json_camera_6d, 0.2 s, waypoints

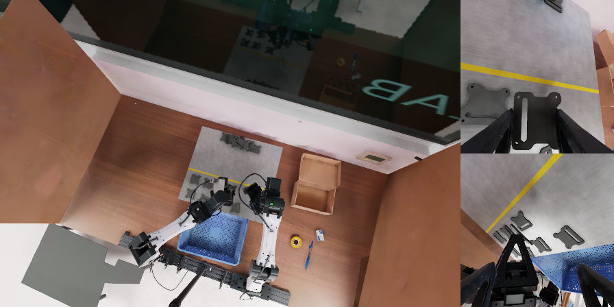R 80 195 1215, -48 1 88, 42 88 22, 78. L -1 173 1286, 50 -33 80, 85 5 -52, 39. Camera 1475, -1 -27 -96
{"right": {"position": [0.080, 0.195, 1.215], "rotation": [0.770, -0.478, 0.424, 0.423, 0.879, 0.221], "gripper": 0.078}, "left": {"position": [-0.001, 0.173, 1.286], "rotation": [-0.129, -0.944, -0.303, 0.854, 0.050, -0.517], "gripper": 0.039}}

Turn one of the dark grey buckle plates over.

{"right": {"position": [0.030, 0.188, 1.228], "rotation": [0.692, -0.053, 0.720, 0.073, 0.997, 0.003], "gripper": 0.078}, "left": {"position": [-0.021, 0.174, 1.250], "rotation": [-0.371, -0.925, -0.078, 0.515, -0.135, -0.847], "gripper": 0.000}}
